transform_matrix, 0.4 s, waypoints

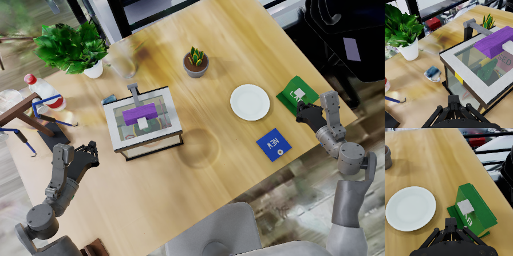R 475 -339 157, 87 9 -48, 14 -99 7, 0. L 446 337 205, 82 -39 -42, -42 -91 0, 0. Camera 177 83 1025, 31 -6 -95, -18 -98 0
right matrix: 0.464 0.140 0.875 0.475 0.126 -0.988 0.091 -0.339 0.877 0.068 -0.476 0.157; gripper: 0.000
left matrix: 0.382 -0.422 0.822 0.446 -0.173 -0.906 -0.385 0.337 0.908 0.005 -0.419 0.205; gripper: 0.000

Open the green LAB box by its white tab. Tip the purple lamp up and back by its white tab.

right matrix: 0.443 0.098 0.891 0.476 0.115 -0.992 0.052 -0.346 0.889 0.080 -0.450 0.136
left matrix: 0.298 -0.447 0.843 0.436 -0.142 -0.894 -0.424 0.283 0.944 0.007 -0.330 0.211
